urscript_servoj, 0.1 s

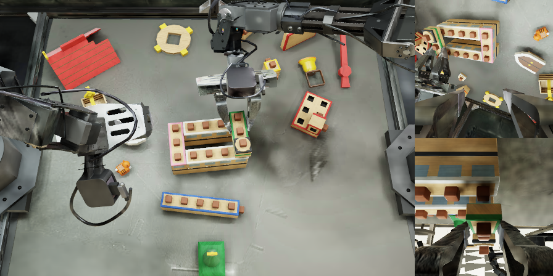R joints -26 33 -10 35 94 -126, 65 -49 101, -70 -9 -71, 12 -99 1, 31. L joints -18 -15 25 30 70 61, 12 134 225, 36 -34 -87, -3 93 -37, 47. Camera -267 12 839, 38 0 -92, 1 -100 0
servoj([-0.4469, 0.5771, -0.1761, 0.6053, 1.6414, -2.2065]) # right
rq_move(108) # right
servoj([-0.3135, -0.2634, 0.4407, 0.5249, 1.2207, 1.0580]) # left
rq_move(33) # left

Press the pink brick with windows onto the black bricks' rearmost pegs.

servoj([-0.4531, 0.5876, -0.1855, 0.6046, 1.6408, -2.2111]) # right
rq_move(255) # right
rq_move(30) # left
